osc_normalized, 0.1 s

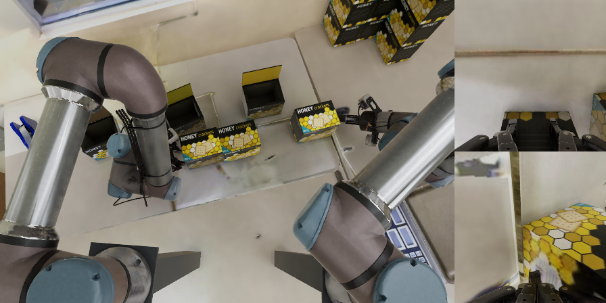R 557 -391 46, 38 66 -65, -19 74 65, 0. L 404 207 40, 12 -48 -87, 97 25 0, 43. Camera 76 -2 1160, 30 3 -95, 0 -100 -3

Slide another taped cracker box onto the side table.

[-0.003, 0.010, -0.002, 0.000, 0.000, 0.000, 1.00, 0.008, -0.036, 0.000, 0.000, 0.000, 0.000, 0.00]
